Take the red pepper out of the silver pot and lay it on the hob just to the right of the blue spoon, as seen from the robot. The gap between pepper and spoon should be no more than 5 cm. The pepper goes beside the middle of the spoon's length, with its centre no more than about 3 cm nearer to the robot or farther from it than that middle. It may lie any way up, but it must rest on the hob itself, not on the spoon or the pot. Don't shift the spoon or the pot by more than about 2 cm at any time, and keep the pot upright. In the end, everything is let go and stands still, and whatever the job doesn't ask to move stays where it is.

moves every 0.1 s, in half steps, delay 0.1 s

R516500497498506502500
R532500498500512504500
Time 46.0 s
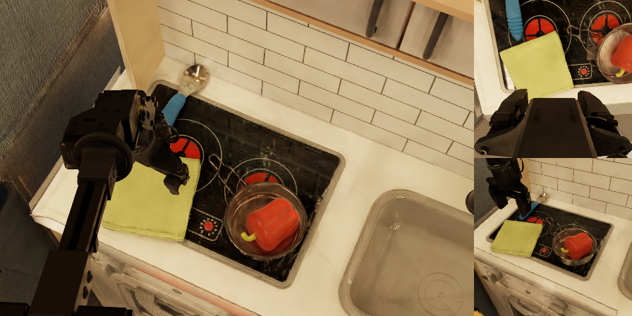C565 R476689335509599506412505548056

R583504488497528508500
R624506479495540512500
R638516476495548512500
R630528476495546512500
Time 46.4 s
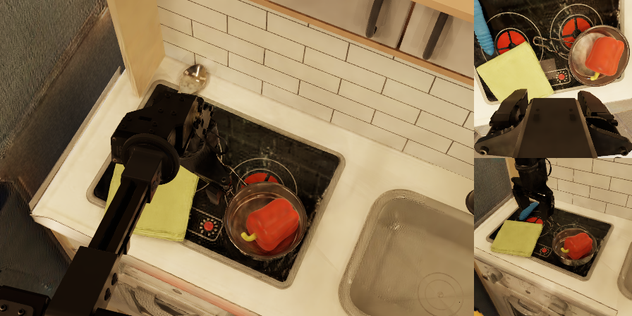C565 R491690333505600503420503561056

R600536479495532508500
R573538483498518504500
R541526493502508502500
R522516498502506502500
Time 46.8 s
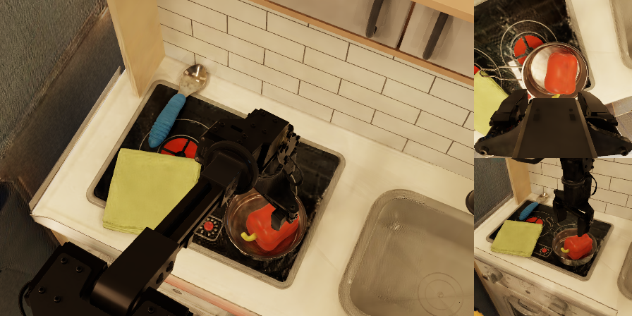C565 R507696329501600496431503573056

R514506505
R512504505
R508500507506502500500
R508502505
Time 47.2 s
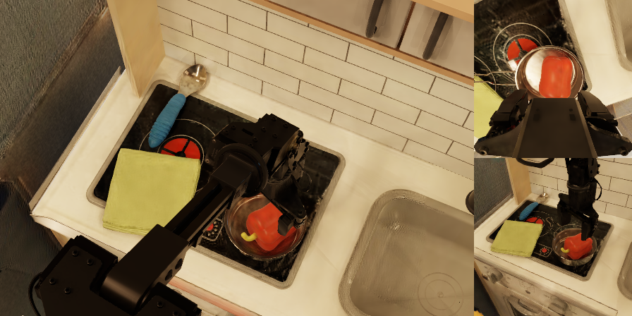C565 R508697328500600496432503573056

R508500507
R506500502
R504500500
hold
